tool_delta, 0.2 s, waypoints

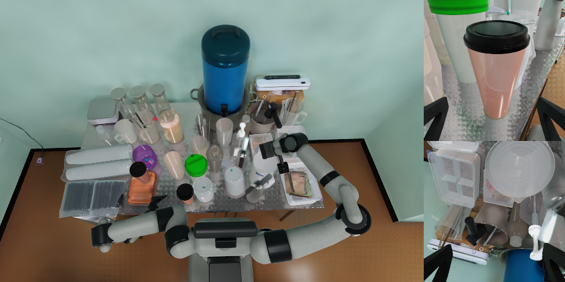R 270 947 489, 14 90 42, -96 22 -17, 89. L -244 1222 311, 80 17 57, 58 0 -82, 89. Camera 1353, -2 87 49, 100 2 0

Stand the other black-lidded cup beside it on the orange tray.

R500500500500500500501 L497503523501500500501
